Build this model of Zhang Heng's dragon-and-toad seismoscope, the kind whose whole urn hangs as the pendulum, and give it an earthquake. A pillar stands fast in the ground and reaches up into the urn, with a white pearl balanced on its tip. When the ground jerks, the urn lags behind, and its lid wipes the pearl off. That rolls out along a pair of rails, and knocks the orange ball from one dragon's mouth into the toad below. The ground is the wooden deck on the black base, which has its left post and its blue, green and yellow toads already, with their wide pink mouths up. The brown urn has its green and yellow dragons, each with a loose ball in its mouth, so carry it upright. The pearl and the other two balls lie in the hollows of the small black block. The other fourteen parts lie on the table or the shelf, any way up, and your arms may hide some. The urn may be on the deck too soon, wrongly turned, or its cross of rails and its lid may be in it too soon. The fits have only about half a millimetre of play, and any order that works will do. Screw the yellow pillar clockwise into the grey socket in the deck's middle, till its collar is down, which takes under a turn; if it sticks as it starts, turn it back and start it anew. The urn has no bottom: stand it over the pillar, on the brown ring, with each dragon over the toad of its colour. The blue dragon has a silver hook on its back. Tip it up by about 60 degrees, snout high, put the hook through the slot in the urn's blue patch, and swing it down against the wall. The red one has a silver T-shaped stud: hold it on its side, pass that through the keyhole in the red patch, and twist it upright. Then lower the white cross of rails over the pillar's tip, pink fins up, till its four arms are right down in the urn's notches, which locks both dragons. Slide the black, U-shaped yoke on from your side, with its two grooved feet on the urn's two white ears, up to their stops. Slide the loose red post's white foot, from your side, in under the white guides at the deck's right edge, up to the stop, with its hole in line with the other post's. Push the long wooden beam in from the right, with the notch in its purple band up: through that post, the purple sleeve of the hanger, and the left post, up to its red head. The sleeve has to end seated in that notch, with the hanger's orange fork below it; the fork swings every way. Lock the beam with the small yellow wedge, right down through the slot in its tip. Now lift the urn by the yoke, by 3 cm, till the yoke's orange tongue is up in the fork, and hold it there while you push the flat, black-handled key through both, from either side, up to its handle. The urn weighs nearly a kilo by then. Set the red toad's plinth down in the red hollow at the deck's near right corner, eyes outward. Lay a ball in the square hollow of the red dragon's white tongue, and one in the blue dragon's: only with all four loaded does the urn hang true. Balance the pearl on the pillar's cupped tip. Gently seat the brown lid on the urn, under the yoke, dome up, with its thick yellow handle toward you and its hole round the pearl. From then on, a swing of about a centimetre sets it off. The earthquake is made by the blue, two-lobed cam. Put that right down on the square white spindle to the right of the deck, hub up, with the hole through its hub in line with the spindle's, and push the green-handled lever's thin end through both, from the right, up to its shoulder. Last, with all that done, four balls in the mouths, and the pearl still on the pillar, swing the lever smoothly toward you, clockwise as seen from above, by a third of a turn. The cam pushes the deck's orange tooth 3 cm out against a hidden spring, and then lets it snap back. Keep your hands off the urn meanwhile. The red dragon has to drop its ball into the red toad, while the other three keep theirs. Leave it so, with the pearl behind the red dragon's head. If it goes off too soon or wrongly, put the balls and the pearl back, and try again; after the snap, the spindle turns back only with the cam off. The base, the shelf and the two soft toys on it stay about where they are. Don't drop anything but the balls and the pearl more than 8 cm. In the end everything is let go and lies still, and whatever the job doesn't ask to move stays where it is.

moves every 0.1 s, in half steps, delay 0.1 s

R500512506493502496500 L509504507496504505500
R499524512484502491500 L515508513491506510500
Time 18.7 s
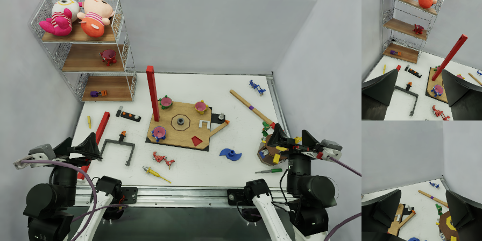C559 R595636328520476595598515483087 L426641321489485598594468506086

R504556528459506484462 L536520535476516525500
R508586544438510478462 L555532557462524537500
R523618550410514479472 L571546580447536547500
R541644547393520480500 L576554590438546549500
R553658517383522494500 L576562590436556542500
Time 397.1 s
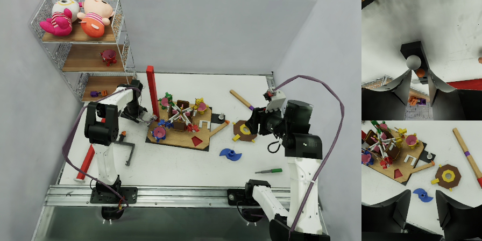C559 R576665351471556577595507530048 L441733395497600503447501415020

L500498500498498499480
L500498500498500499486
L500498500498500499486
L500498500498500499486
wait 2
L501496498
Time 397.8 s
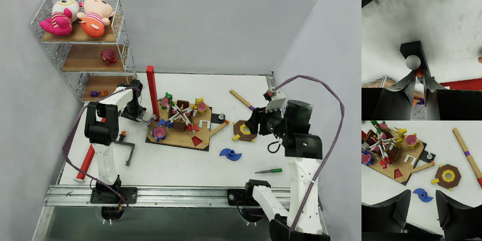C559 R576665351471556577595507530048 L441733395497600502447500415015

L501494496
L500482494498500499490
L500468492496500501490
L502446492
L503428497
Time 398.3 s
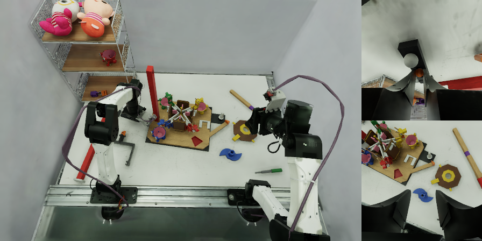C559 R576665351471556577595507530048 L440731395496600500448498415015

L504432499504500499490
L504438499
L502454499
L504458501507500498490
L503466503509500498490
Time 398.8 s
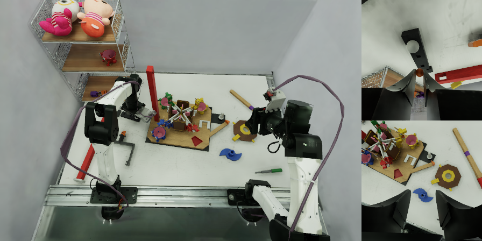C559 R576665351471556577595507530048 L440725395496600498448497415015

L504470501509500498490
L505470504509500498490
L505470504509500498490
L505472504509500498490
L505478504507500498490
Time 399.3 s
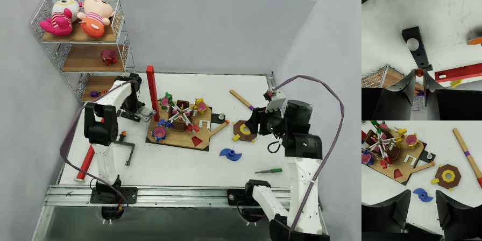C559 R576665351471556577595507530048 L440722395496600500448498415015

L503490503
hold
L504508501
L504506501
L502506501
L502506501
L500506500
L502506501
L500506500
L500506500
L500506500
L494500498501498502490
L489496495503494505490
L469478483506486508490
L452458470511478511490
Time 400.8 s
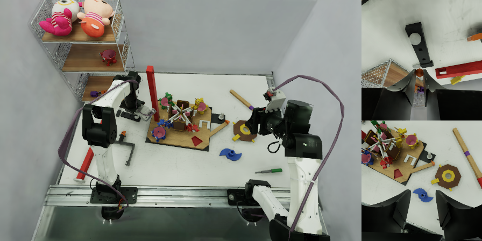C559 R576665351471556577595507530048 L441720395497600502448501414015

L426430444520466516490
L404404427530458519490
L391392409536450520490
L386394403540446522490
L392414390537442523490
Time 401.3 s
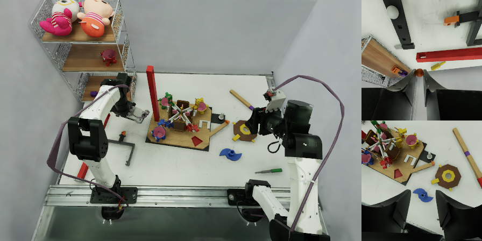C559 R576665351471556577595507530048 L427705381488598515467510406015

L398428382535440524490
L423430389533442524490
L445422399533446522490
L490412439526462518490
L523412471517476513490
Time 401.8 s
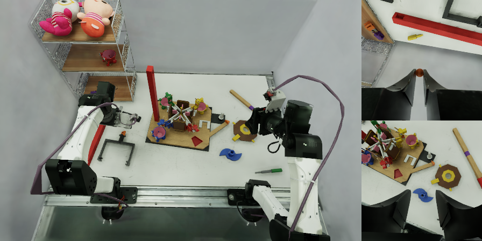C559 R576665351471556577595507530048 L416688362473592530495529405015

L570418518506498510490
L592420549502508507490
L609438556496514507490
L617450550493516509490
L625468535497514503490
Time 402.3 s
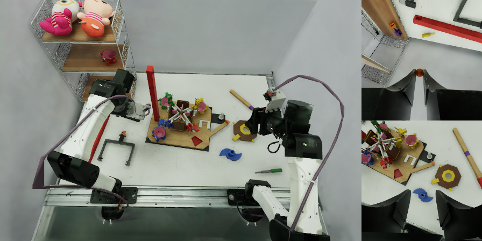C559 R576665351471556577595507530048 L437674371476591534484531406015

L630482526501510498490
L631514508501502488490
L634538498502496478490
L634564482498490470490
L639576473498488464490
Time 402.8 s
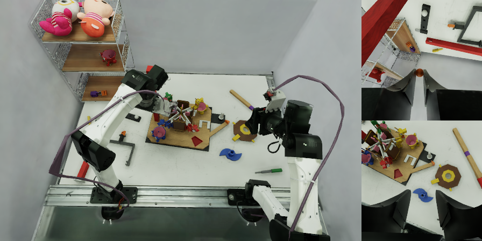C559 R576665351471556577595507530048 L464675373485593535478531408015

L639588462494486461490
L642596455492486460490
L639594448490484462490
L637592443488484461490
L632594437486482463490
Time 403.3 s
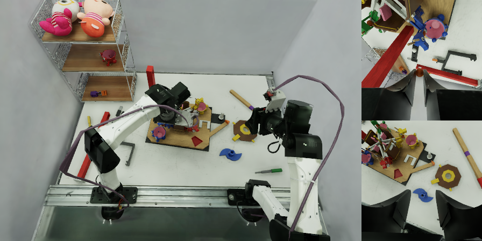C559 R576665351471556577595507530048 L489690362502596527487527405015

L628600430484482462490
L623608425479480465490
L620616422476480466490
L611618415474478468490
L602620410471478469490
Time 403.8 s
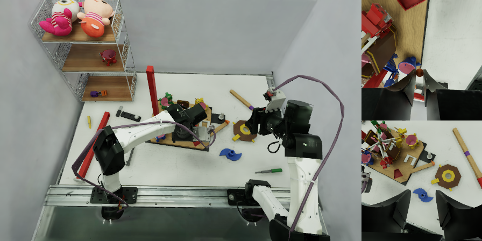C559 R576665351471556577595507530048 L508710346516598514497515401015

L585608414474480474490
L576596422477484477490
L557580445486488482490
L543572466492492485490
L527560485497494489490
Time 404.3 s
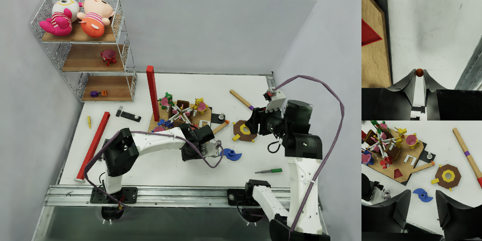C559 R576665351471556577595507530048 L518727331523597502504501400015

L518554497498494491490
L513544497500496494490
L511538499
L509530498
L507526498
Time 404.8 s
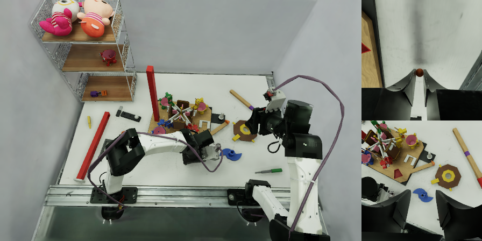C559 R576665351471556577595507530048 L519733331524597502506500400015

L505522497
L505518497
L503518497
L503518497
L503516497
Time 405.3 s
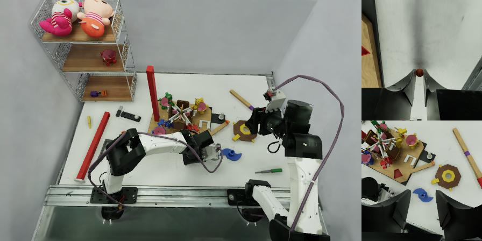C559 R576665351471556577595507530048 L519734331525597502507500400015

L503508497
L504502499
hold
hold
hold
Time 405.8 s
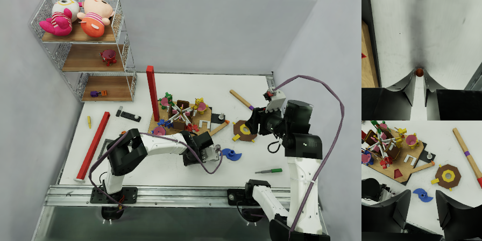C559 R576665351471556577595507530048 L520736331526597502507500400015

hold
hold
L498500499
L500500500
L500500500500500500514
L500500500500500500514
L500500500500500500513
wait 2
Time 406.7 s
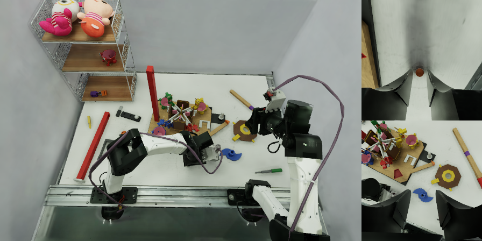C559 R576665351471556577595507530048 L520736331526597502507500400027

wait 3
L498498499
L492490500499500502500
L488482499
L479460500
L474438503498498501500
L463404521499490496500
L458378538500482485500
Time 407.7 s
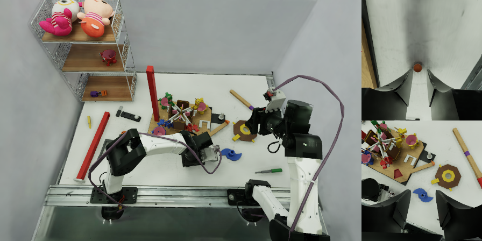C559 R576665351471556577595507530048 L516733329523597500507498400027

R493508504495500503500 L443358569503468476500
R483516508489498503500 L429352588504458470500
R454538516472490503484 L412358592507450469500
R431558524458486503484 L403366585507448469500
R400580522445480495488 L393374576507446469500
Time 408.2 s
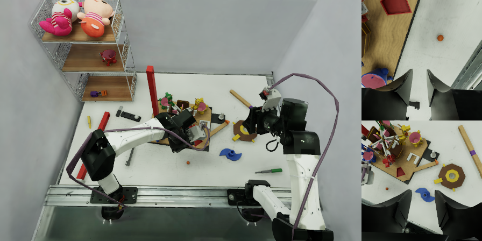C559 R570669353465563569592511537033 L502710345537592511533498406027

R387590516441480489500 L387382568507446467500
R379594495443478480500 L378388555509444467500
R381590479447480475500 L375392546512444466500
R387586460455482469500 L370396528516444467500
R391588451458482463500 L365402514515444469500
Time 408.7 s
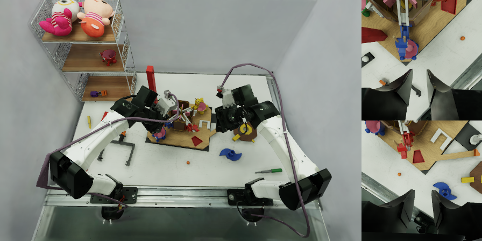C559 R543689354462587532584518551032 L478688358547580536566496425027

R400594434464482457500 L364410495519442470500
R409594426470482452500 L366412483521440471500
R418596421478482452500 L377422472524442474500
R425594421484482454500 L387426466525446476500
R446590435492486462500 L419448471519460483500
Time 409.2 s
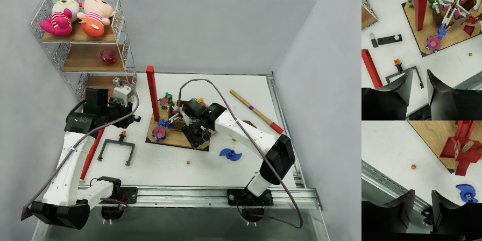C559 R520709339482598507575509565032 L451670356538563568590493456027

R464584450496490470500 L444466478514470487500
R489562474500498479500 L476486491504486493500
R505546491502502486500 L490498497499494496500
R516530496501506488500 L495500503
R518518497501504490500 L495498503
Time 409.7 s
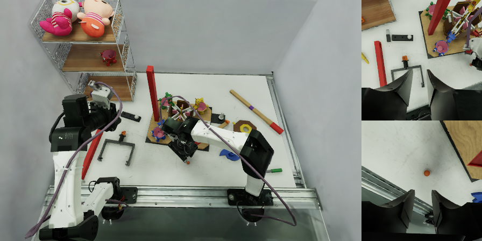C559 R514721333492600503572503570032 L444666353532558575594491466027

R515510498501504490500 L495496503
R516510496499502489500 L495496503
R518510495499502489500 L498496501
R518510495499502489500 L499496502
R516508494498502491500 L499494502
